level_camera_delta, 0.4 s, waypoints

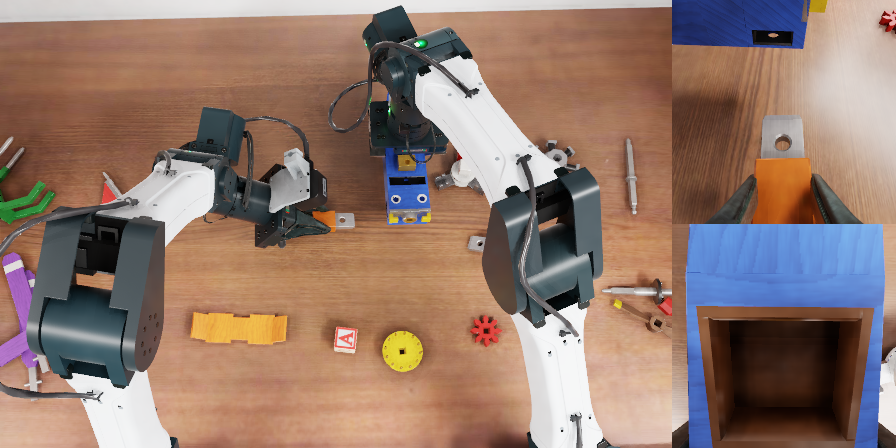R 91 819 431, 0 100 10, 100 0 3, 56. L -28 835 326, 82 57 -2, 5 -11 -99, 25. Camera 904, -1 93 36, 100 1 0

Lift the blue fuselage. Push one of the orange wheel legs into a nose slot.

R499500500501499499459 L519487509503501496475
